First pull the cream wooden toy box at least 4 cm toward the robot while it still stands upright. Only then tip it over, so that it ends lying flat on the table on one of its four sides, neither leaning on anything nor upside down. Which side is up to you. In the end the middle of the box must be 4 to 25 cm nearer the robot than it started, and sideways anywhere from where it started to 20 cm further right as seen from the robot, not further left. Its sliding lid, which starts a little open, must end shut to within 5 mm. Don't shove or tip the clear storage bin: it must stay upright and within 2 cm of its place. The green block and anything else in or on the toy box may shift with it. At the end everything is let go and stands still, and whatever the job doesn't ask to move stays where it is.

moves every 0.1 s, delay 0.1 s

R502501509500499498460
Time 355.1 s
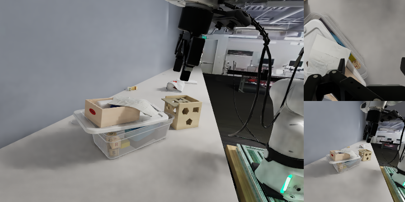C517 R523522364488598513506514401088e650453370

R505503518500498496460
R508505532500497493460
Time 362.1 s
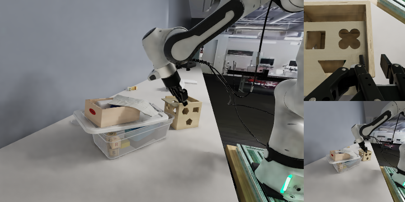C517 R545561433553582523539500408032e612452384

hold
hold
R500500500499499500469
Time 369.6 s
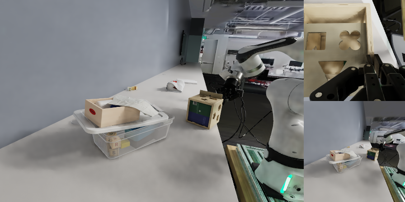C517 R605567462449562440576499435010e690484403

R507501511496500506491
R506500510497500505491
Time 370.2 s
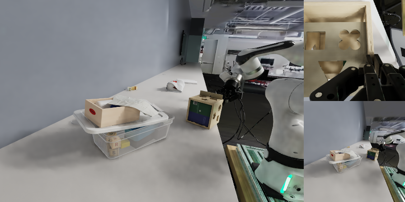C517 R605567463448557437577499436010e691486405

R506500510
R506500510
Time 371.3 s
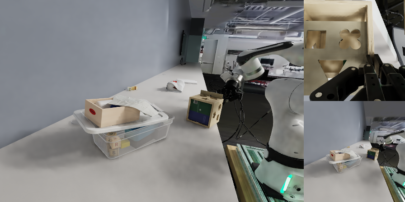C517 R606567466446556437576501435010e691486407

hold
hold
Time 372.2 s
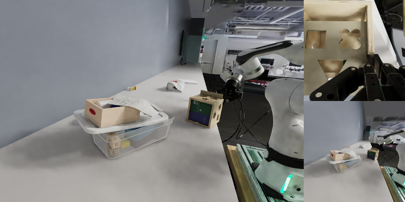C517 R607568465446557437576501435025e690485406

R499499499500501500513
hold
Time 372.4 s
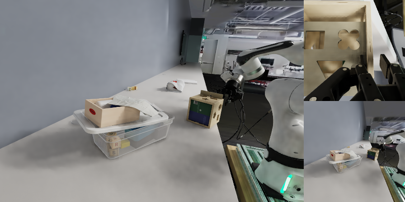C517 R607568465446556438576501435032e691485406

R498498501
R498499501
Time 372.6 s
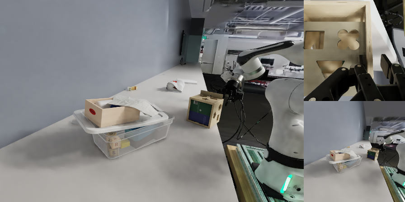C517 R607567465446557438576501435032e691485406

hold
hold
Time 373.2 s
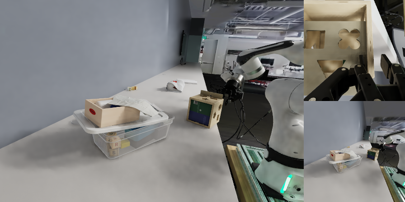C517 R607567465446557438576501434032e691485405

R509490511508500493500
R511480515513500488500
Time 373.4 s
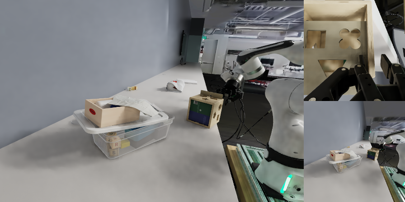C517 R606566466446559439575501434032e690485405

R513473517516500485500
R509468514518500482500
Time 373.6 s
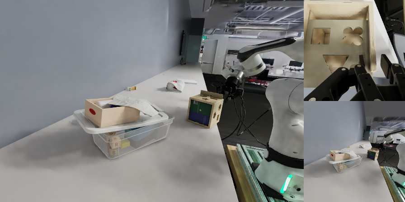C517 R608560470450568446575502434032e689481401

R504467511519500480500
R494471506520500479500
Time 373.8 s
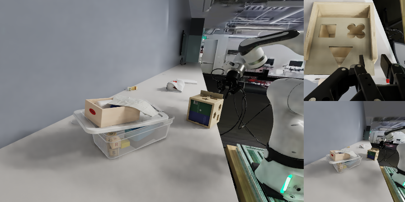C517 R607554472456577453575503434032e686476396

R486476503520500479500
R479486500519500480500
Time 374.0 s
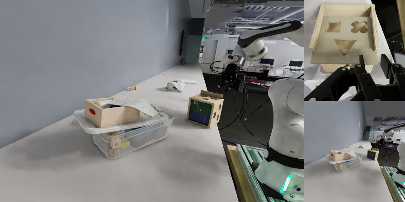C517 R603549472464585462575502434032e683472392

R475495498518500481500
R481509498515501484500
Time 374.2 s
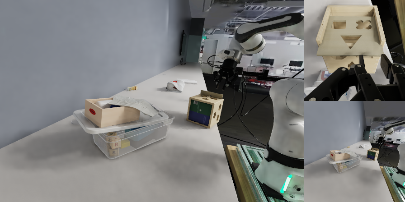C517 R600547471471590468575501434032e680469390

R488519500512501487500
R498524502508501492500
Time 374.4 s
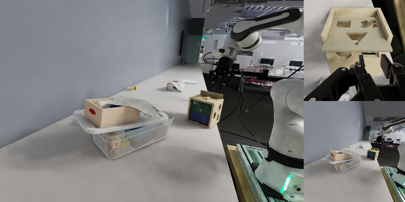C517 R595550470479594475575500434032e676466389

R504523503505501496500
R506516504503501499500
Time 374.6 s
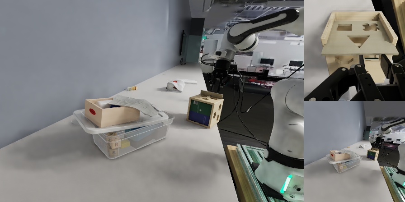C517 R595553470481595476575499434032e675465388

R506513505
R506512505
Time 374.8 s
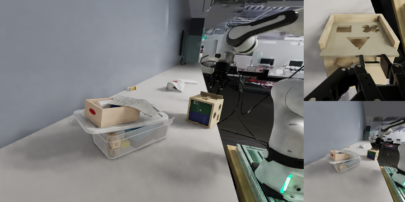C517 R595555470481595477575499434032e675465388

R505512505
R505511505
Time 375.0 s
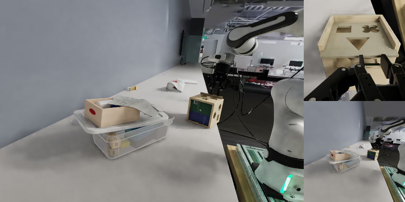C517 R596557470480595477575499433032e675465388

R504511505
R504511505
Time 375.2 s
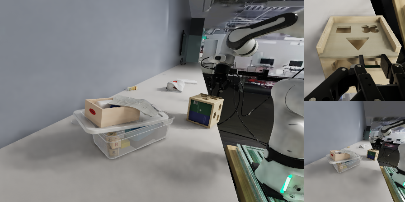C517 R596558470480595477574499433032e675465388

R504510505
R503508505
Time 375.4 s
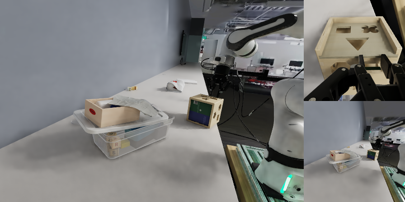C517 R596560470480595478574499433032e675465388

R503505505
R503505504
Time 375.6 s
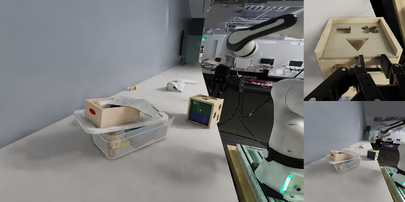C517 R596560470480595478574500433032e675465388

R503505504
R503505504
R503504504
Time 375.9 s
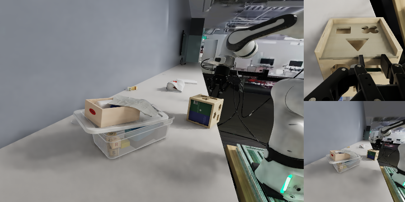C517 R596560471480596478574500433032e675465388

R502504503
R502504502
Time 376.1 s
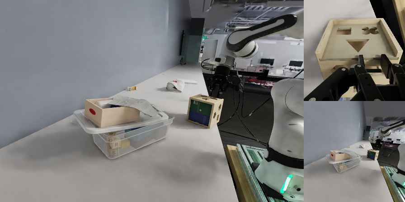C517 R596560471480596478574500433032e675465388

R502504502
R501503501
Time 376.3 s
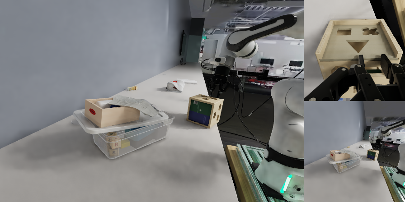C517 R596560471480596478574500433032e675465389

R501503501
R501503501
R501503501
R501503501
R501503501
R501503501
R501503501
R501503501
R501503501
R501491501500499500540
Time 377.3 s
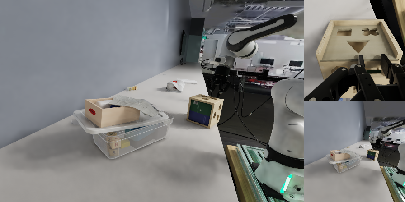C517 R597560471480596479574500433034e675465389

R502480502500499500540
R505462505500499500540
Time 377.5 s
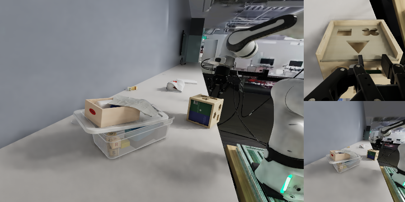C517 R597560471480596479574500433045e675465389

R508444508499499500540
R509440509499499501534
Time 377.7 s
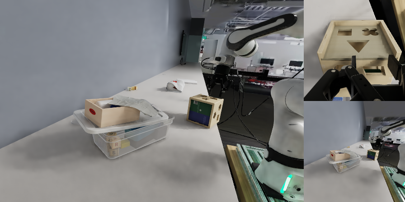C517 R598554473482596479575500434069e675465388

R509443508499500501524
R506459502498500502515
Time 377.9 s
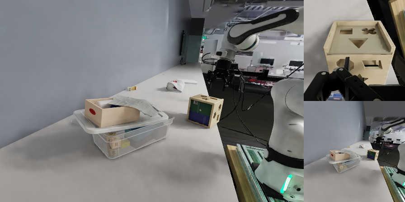C517 R599547476483596480575500434086e675465388

R503473498498500502505
R500482494498500502500
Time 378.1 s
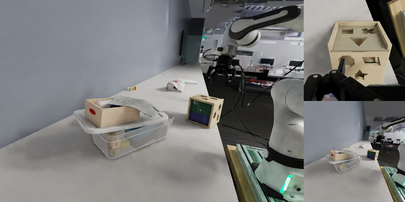C517 R600545476482596480575500433088e675465388

R499485493497500502500
R499486493497499502500
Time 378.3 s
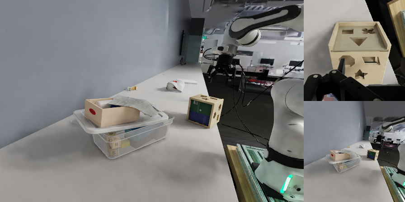C517 R600545476482596480575500433088e675465388

R499486493498500502500
R499487495
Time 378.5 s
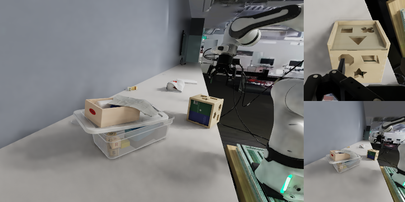C517 R600543475482596479575499434088e675465388

R500490497
R501495498
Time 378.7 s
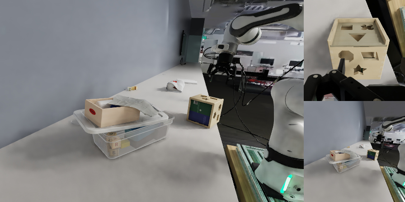C517 R599542475481596478575500434088e675465387

R501499499
hold
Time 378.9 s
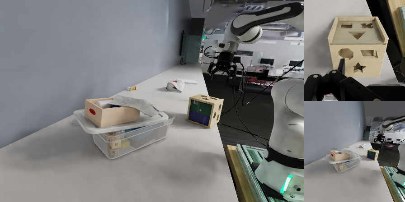C517 R600541475481596478575500434088e676465387

hold
R500502500
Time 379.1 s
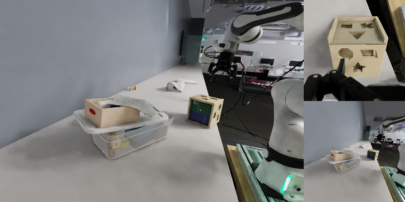C517 R600541475480596478575500434088e676465387

R500502500
R500502500
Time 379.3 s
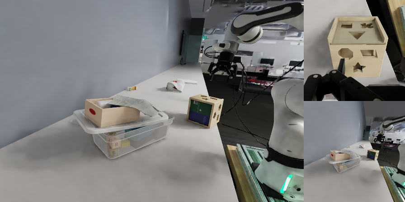C517 R600541475480596478575500434088e676465387

R500502500
R500502500
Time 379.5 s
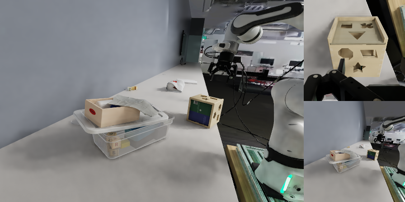C517 R600541475481596478575500434088e676465387

hold
hold
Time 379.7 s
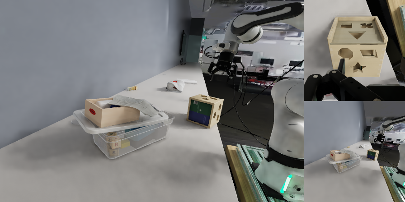C517 R600541474481596478575500434088e676465387

hold
hold
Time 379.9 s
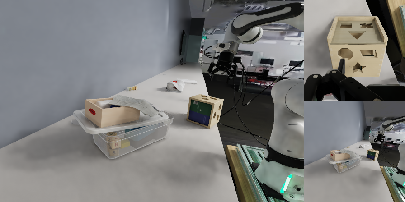C517 R600541474481596478575500434088e676465387

hold
hold
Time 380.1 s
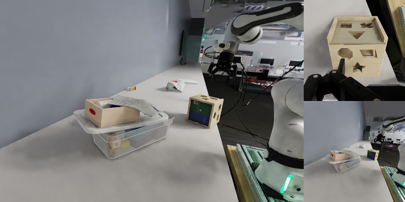C517 R600541474481596478575500434088e676465387

done
